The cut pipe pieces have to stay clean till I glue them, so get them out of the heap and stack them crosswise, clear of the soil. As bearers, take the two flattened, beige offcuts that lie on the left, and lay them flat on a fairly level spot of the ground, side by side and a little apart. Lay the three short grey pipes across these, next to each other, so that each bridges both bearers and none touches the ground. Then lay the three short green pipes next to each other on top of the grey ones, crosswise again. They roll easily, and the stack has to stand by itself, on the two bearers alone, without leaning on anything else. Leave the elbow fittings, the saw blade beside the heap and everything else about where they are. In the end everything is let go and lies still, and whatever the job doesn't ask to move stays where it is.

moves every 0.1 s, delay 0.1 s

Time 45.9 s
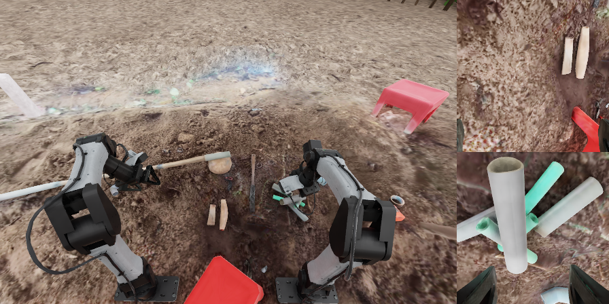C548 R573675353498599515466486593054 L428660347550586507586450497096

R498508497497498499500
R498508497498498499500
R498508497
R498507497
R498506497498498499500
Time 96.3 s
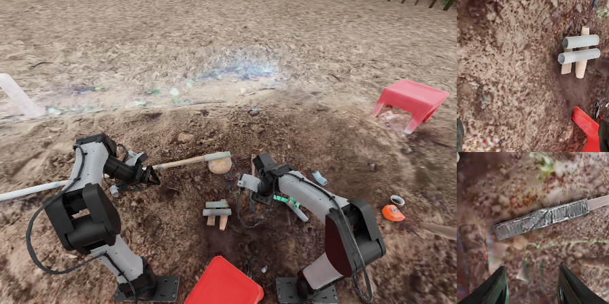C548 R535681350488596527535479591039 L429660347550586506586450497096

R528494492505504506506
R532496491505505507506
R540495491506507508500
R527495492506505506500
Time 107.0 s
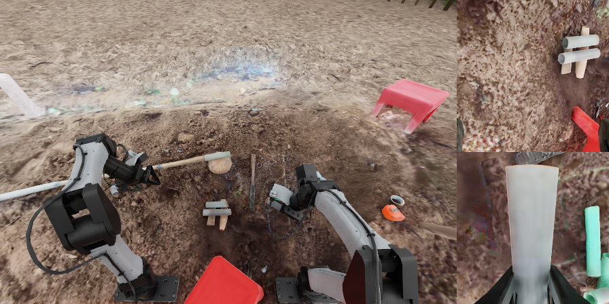C548 R553679334477595520540490591024 L429660347550586506586450497096

R473499506499497492500
R464500506499494492500
R477498508500497493500
R476498508501498493500
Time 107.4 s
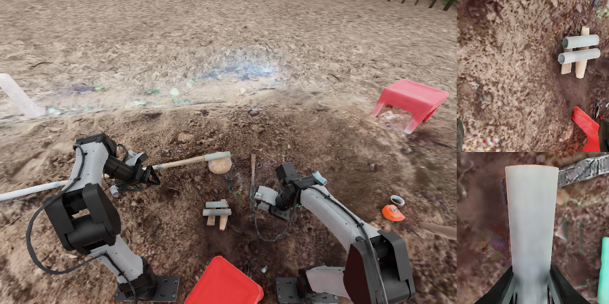C548 R543681333480597515532492594024 L429660347550586506586450497096

R471498509502496493500
R462500507501494493500
R474499508501497494500
R474498509502497494500
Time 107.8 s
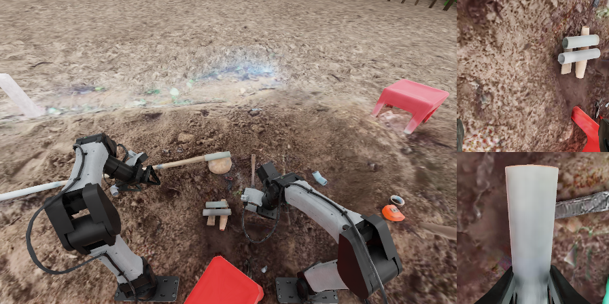C548 R533682333484598511524493597024 L429660347550586506586450497096

R469498509502496493500
R460500506501493492500
R473500506502496494500
R473500506502496494500
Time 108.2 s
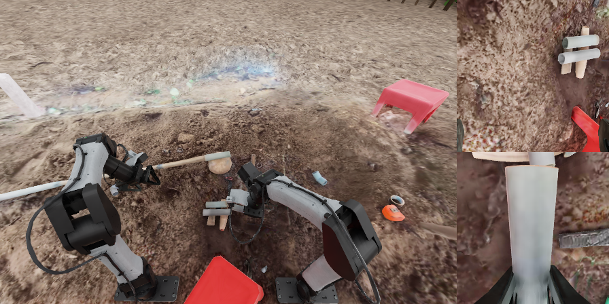C548 R520684333489599507515495599024 L429660347550586506586450497096

R469499507502495493500
R459501507502492493500
R471500506502495494500
R473503506503495494500
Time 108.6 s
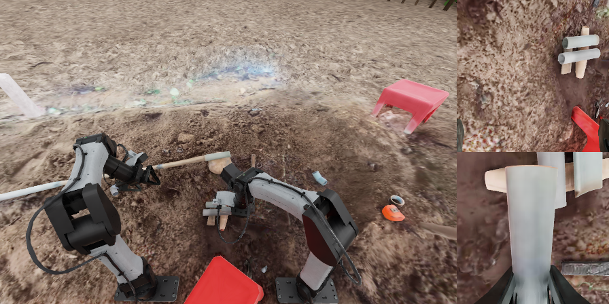C548 R511686333493600505508495600024 L429660347550586506586450497096

R470506506503495493500
R465510505503493493500
R473508504502495494500
R481508504502497495500
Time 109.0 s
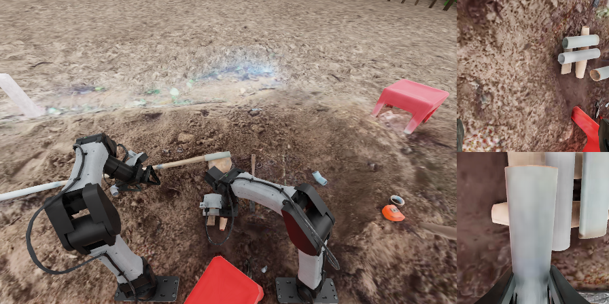C548 R500690333498600503500497600024 L429660347550586506586450497096

R485508505503499496500
R486510504502500496500
R489510503502500496500
R490507504502500497500
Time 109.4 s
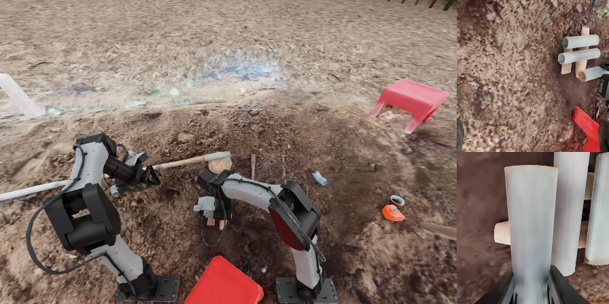C548 R496693333501600502499498600024 L429660347550586506586450497096

R491505504503500497500
R492501504503500498500
R493502503503500497500
R494504504503499498500
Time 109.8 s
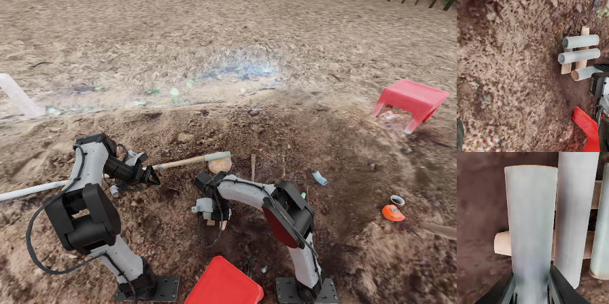C548 R495696333502600501500499600024 L429660347550586506586450497096

R494506504503499497500
R495506503503499497500
R495503504503499498500
R495500505504499499500
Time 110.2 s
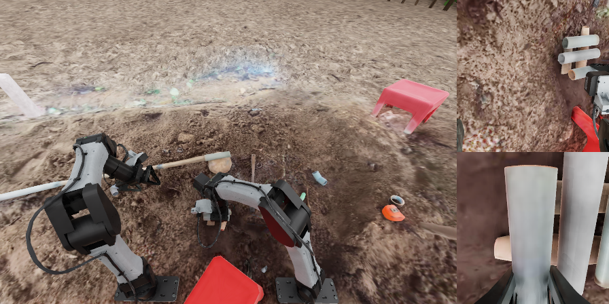C548 R495698332504600499500501600024 L429660347550586506586450497096

R495498505504499499500
R495498505504499499500
R495498505504499499500
R495498505504499499500
R495498505504499499500
R496499505504500499500
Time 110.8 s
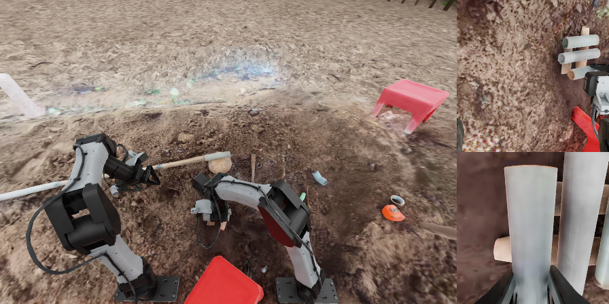C548 R494698332504600500499500600024 L429660347550586506586450497096

R497500504
R499500502
R499500502
R499500501
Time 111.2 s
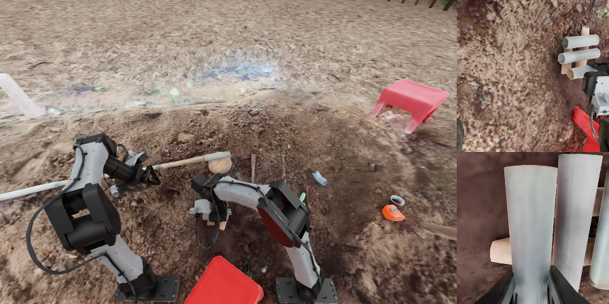C548 R494698333505600502499498600024 L429660347550586506586450497096

hold
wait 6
R500503500499500499500
R501506500
R502509499498500498500
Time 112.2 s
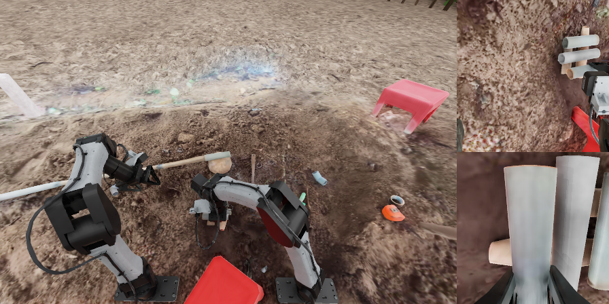C548 R493698333505600503499497600024 L429660347550586506586450497096

R503510499497500498500
R503510499497500497500
R503510499497500497500
R502506499
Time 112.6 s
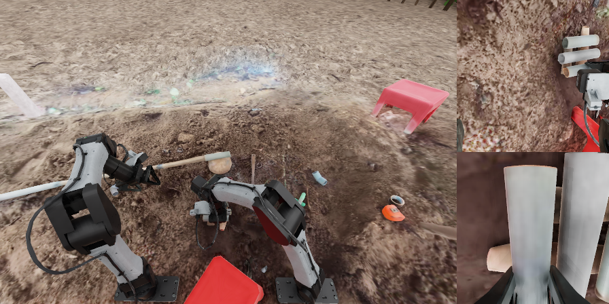C548 R494701333508600501499499600024 L429660347550586506586450497096

R503505499
R503506499498500498500
R503505499
R503504499
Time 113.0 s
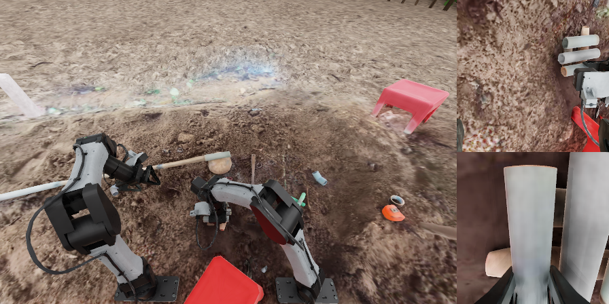C548 R494704333510600500499500600024 L429660347550586506586450497096

R502501500
R502500500
R502500500
R502500500
R502500500
R502500500
R502500500
R501500500499500500514
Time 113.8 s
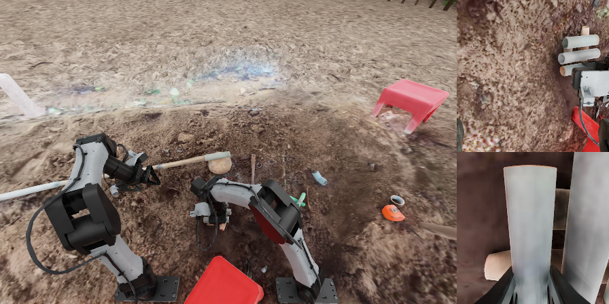C548 R494704333510600499499501600024 L429660347550586506586450497096

R501500500499500500507
hold
hold
R502501500
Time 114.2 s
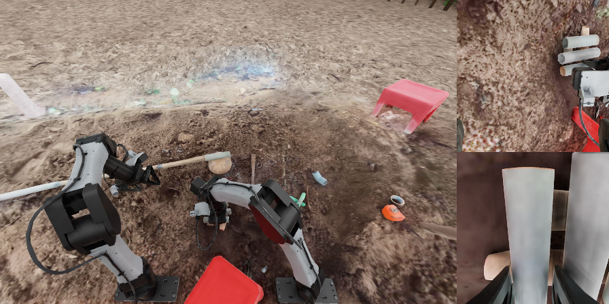C548 R494704333510600500499500600031 L429660347550586506586450497096

R502500500
R502500500
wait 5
R499495501501500501500
R498490502502500502500
R495476505505500506500
R491461507508500509500
R496451508508507509500
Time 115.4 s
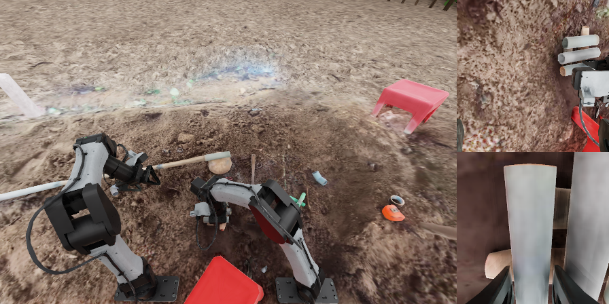C548 R494703333509600500499500600031 L429660347550586506586450497096

R501447508506514507500
R512456509504521504500
R521466512503526503500
R529474512502529502500
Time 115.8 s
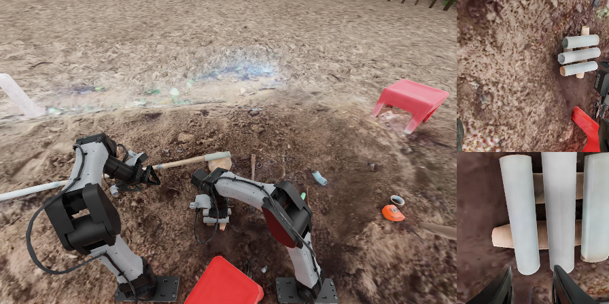C548 R497690335507600501513498599031 L429660347550586506586450497096

R531476512502529503500
R533479510502529503500
R536483507501529502500
R539488503499529501500
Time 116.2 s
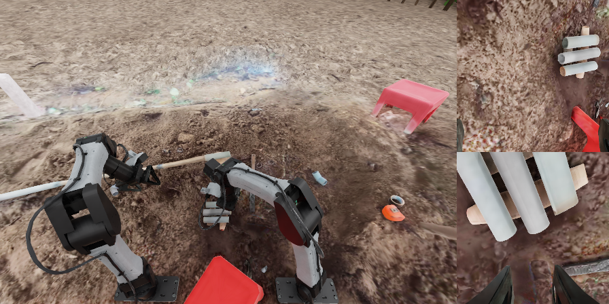C548 R506685340507600501538496593031 L429660347550586506586450497096

R538491502498528501500
R537492501498528501500
R536491501498528502500
R536491501498528502504
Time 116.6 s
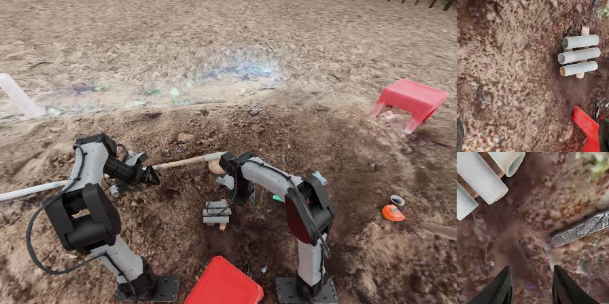C548 R518684343508600498562497578031 L429660347550586506586450497096

R536491501498528502500
R535492500498528502500
R535492499498528503500
R534492499499528503500
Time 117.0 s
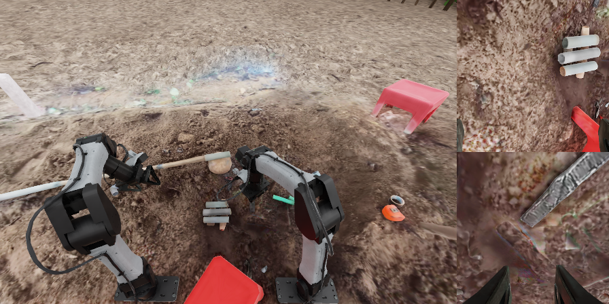C548 R530682347507600493581498558034 L429660347550586506586450497096

R534491499499528503500
R533491499499528503500
R533491500498528503500
R533491501499528503500
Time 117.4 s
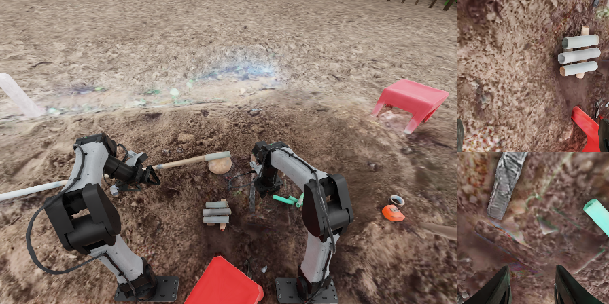C548 R542681349504599489594500533034 L429660347550586506586450497096

R532490503500527504500
R530489505501527504505
R530488507501527504505
R529488509502527504500
